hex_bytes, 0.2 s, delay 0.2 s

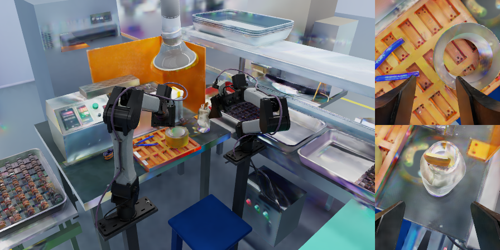R 134 702 1275, -74 50 45, 52 1 85, 87. L -106 706 1144, 4 67 74, 100 0 -5, 52. Camera 828, 0 52 85, 100 0 0

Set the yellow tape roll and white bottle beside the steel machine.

8008008008008008000007F77FA80D800800800667
